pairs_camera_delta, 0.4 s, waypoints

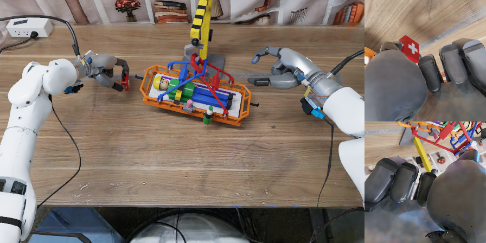R 185 -128 812, -76 16 63, -25 83 -50, 54, tips -40 -138 230, -35 -199 231, -10 -145 132, 11 -149 125, 27 -153 115. L -188 -127 1002, 38 50 78, 0 -84 54, 36, tips -30 143 236, -30 189 236, -4 146 139, 19 148 135, 33 153 123. Camera 879, 0 -52 -86

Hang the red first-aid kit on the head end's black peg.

R: position x=-1 y=-1 z=+1 rotation rx=+0.0 ry=+0.2 rz=-0.5 grip=+2 thumb thumb_x=+0 thumb_y=+0 thumb_z=+0 index index_x=+0 index_y=+1 index_z=+0 middle middle_x=+0 middle_y=+0 middle_z=+0 little little_x=+0 little_y=+0 little_z=+0 | L: position x=+16 y=-4 z=-2 rotation rx=+0.6 ry=+0.3 rz=+0.5 grip=-36 middle middle_x=+0 middle_y=+0 middle_z=+0 little little_x=+0 little_y=+0 little_z=+0
